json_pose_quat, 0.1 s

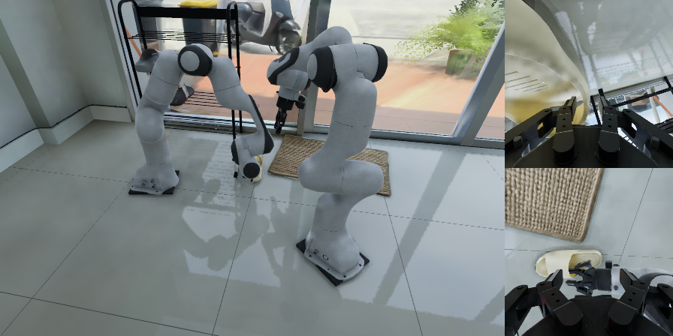R 351 -31 239, -31 12 -94, -86 -47 22, 85. L 306 124 50, 73 53 -44, -45 85 28, 36. Camera -754 -495 894, 71 38 -59, 48 -88 0
{"right": {"position": [0.351, -0.031, 0.239], "rotation": [0.031, 0.840, -0.515, -0.166], "gripper": 0.085}, "left": {"position": [0.306, 0.124, 0.050], "rotation": [0.471, -0.134, 0.838, 0.240], "gripper": 0.036}}

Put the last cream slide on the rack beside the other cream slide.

{"left": {"position": [0.309, 0.125, 0.047], "rotation": [0.472, -0.136, 0.838, 0.237], "gripper": 0.000}}
